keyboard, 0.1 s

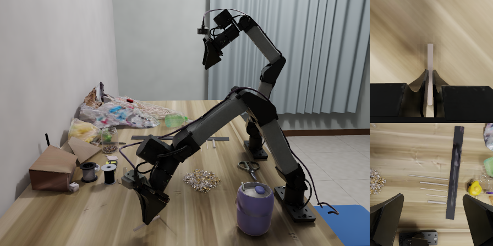R 94 173 1393, -79 62 0, -6 -7 100, 87. L -114 546 758, -48 72 -50, -72 0 69, 6. Camera 597, 0 31 95, 100 0 0

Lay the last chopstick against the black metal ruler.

L> f1 x6
